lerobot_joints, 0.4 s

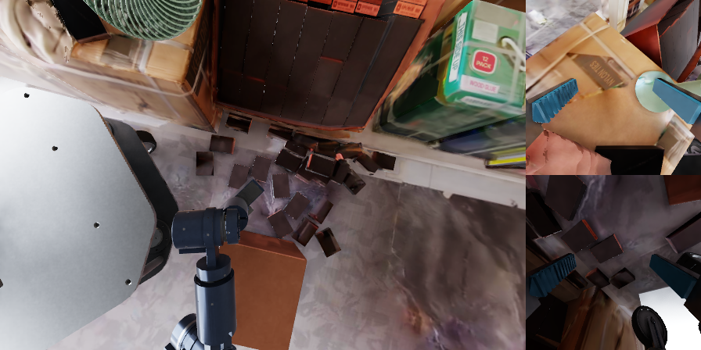R joints 135 -83 27 83 45 -89 -42, 385 -192 194, 5 17 -98, -97 -23 -8, 92. L joints -78 50 73 -135 -86 38 -77, 463 394 562, 58 -2 -81, 0 -100 2, 92. Camera 439 -212 866, 7 5 -100, 86 -51 4
{"right_j1.pos": 134.8, "right_j2.pos": -83.2, "right_j3.pos": 27.0, "right_j4.pos": 83.5, "right_j5.pos": 44.9, "right_j6.pos": -89.3, "right_j7.pos": -41.7, "right_grip.pos": 99, "left_j1.pos": -77.9, "left_j2.pos": 50.4, "left_j3.pos": 73.0, "left_j4.pos": -134.8, "left_j5.pos": -86.0, "left_j6.pos": 37.7, "left_j7.pos": -76.7, "left_grip.pos": 100}

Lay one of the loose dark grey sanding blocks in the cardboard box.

{"right_j1.pos": 135.2, "right_j2.pos": -86.8, "right_j3.pos": 18.7, "right_j4.pos": 73.5, "right_j5.pos": 45.4, "right_j6.pos": -79.8, "right_j7.pos": -20.5, "right_grip.pos": 99, "left_j1.pos": -77.9, "left_j2.pos": 50.4, "left_j3.pos": 73.0, "left_j4.pos": -134.8, "left_j5.pos": -86.0, "left_j6.pos": 37.7, "left_j7.pos": -76.7, "left_grip.pos": 99}
